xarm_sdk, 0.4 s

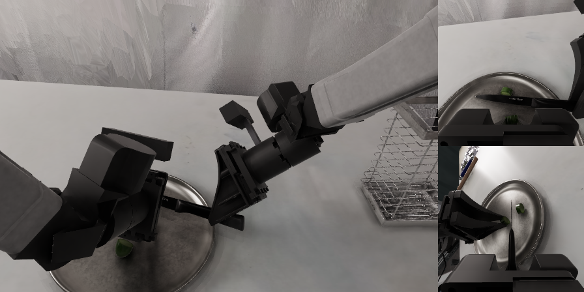R 341 -17 38, -11 78 -61, 70 -37 -61, 14. L 347 98 18, 78 -20 -59, -25 -97 0, 20. Camera -9 16 464, 78 -5 -62, 0 -100 8
right.set_servo_cartesian([341.5, -16.7, 38.5, -135.1, -30.5, 35.0])
right.set_gripper_position(159)
left.set_servo_cartesian([346.7, 98.2, 18.2, 179.9, -53.9, -14.1])
left.set_gripper_position(231)

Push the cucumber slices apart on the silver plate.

right.set_servo_cartesian([343.7, -8.3, 40.2, -135.3, -30.9, 35.2])
right.set_gripper_position(0)
left.set_servo_cartesian([346.6, 98.2, 18.1, 179.9, -53.9, -14.2])
left.set_gripper_position(486)
